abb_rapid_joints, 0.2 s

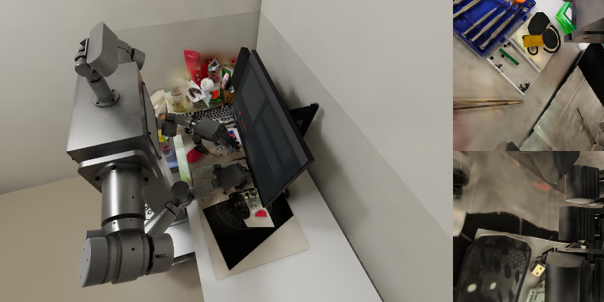R joints -128 115 -141 98 47 27 73, 366 -91 18, 19 -2 -98, -95 26 -19, 0, tips -61 -86 117, -59 -91 115, -33 -101 107, -6 -90 64. L joints -50 -108 -89 108 -98 -54 -52, 317 79 82, 4 -23 -97, 94 -31 11, 97, tips -60 61 142, -81 169 130, -59 195 128, -11 105 33. Camera 181 -537 973, 16 55 -82, 96 -28 0
T_ROB_R: MoveAbsJ [-128.0,114.6,-141.5,97.7,47.1,26.7,72.8], vmax, fine, tool0;
T_ROB_R: g_MoveTo 0.0;
T_ROB_R: Set_thumb [-61.3,-85.7,116.7];
T_ROB_R: Set_index [-58.7,-91.3,115.1];
T_ROB_R: Set_middle [-32.8,-100.6,106.5];
T_ROB_R: Set_ring [-5.5,-90.2,64.2];
T_ROB_L: MoveAbsJ [-50.4,-107.5,-88.8,107.8,-98.1,-54.0,-51.9], vmax, fine, tool0;
T_ROB_L: g_MoveTo 96.9;
T_ROB_L: Set_thumb [-60.3,60.9,142.2];
T_ROB_L: Set_index [-81.0,168.7,130.2];
T_ROB_L: Set_middle [-59.0,194.5,128.1];
T_ROB_L: Set_ring [-11.0,104.9,32.5];

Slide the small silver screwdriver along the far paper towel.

T_ROB_R: Set_thumb [-61.2,-85.9,116.6];
T_ROB_R: Set_index [-58.7,-91.2,115.0];
T_ROB_R: Set_middle [-32.8,-100.6,106.4];
T_ROB_R: Set_ring [-5.6,-90.1,64.0];
T_ROB_L: MoveAbsJ [-52.3,-107.3,-88.5,106.4,-96.3,-54.1,-54.6], vmax, fine, tool0;
T_ROB_L: g_MoveTo 100.0;
T_ROB_L: Set_thumb [-60.2,61.2,142.1];
T_ROB_L: Set_index [-80.9,168.6,130.2];
T_ROB_L: Set_ring [-11.1,104.9,32.3];
